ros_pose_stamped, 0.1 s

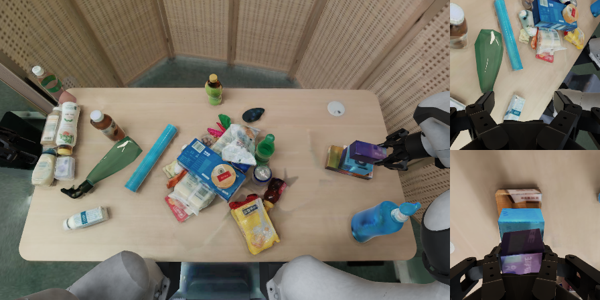R 410 -526 144, 9 34 -94, -96 26 0, 44. L 334 490 311, -10 -57 -81, -62 -60 50, 79. Camera 125 -17 907, 36 1 -93, 2 -100 0
right_pose: {position: {x: 0.4105, y: -0.5262, z: 0.1443}, orientation: {x: -0.597, y: 0.782, z: 0.110, w: 0.143}}
right_gripper: {position: 0.0439}
left_pose: {position: {x: 0.3340, y: 0.4896, z: 0.3114}, orientation: {x: 0.894, y: -0.328, z: 0.056, w: 0.300}}
left_gripper: {position: 0.0787}

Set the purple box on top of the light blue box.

right_pose: {position: {x: 0.4107, y: -0.5262, z: 0.1288}, orientation: {x: -0.596, y: 0.782, z: 0.110, w: 0.143}}
right_gripper: {position: 0.0258}
left_pose: {position: {x: 0.3339, y: 0.4896, z: 0.3113}, orientation: {x: 0.894, y: -0.328, z: 0.056, w: 0.300}}
left_gripper: {position: 0.0793}
